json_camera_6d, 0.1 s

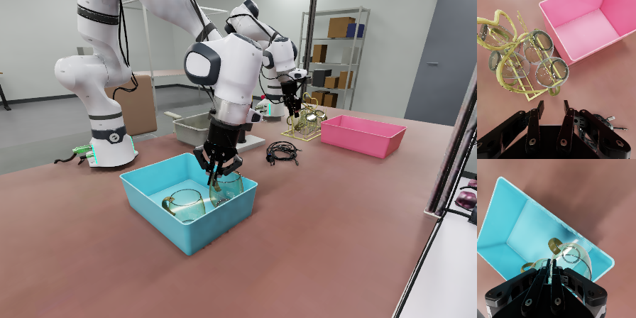R -70 57 653, -25 88 40, 97 26 2, 8. L 277 -223 1223, 27 85 45, 30 37 -88, 46. Camera 429, 1 -91 -40
{"right": {"position": [-0.070, 0.057, 0.653], "rotation": [0.086, -0.389, 0.917, 0.965, 0.261, 0.020], "gripper": 0.008}, "left": {"position": [0.277, -0.223, 1.223], "rotation": [0.916, -0.369, 0.159, 0.301, 0.368, -0.880], "gripper": 0.046}}

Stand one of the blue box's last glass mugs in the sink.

{"right": {"position": [-0.076, 0.026, 0.644], "rotation": [0.085, -0.386, 0.918, 0.964, 0.265, 0.022], "gripper": 0.000}, "left": {"position": [0.276, -0.226, 1.228], "rotation": [0.914, -0.373, 0.160, 0.305, 0.372, -0.877], "gripper": 0.046}}
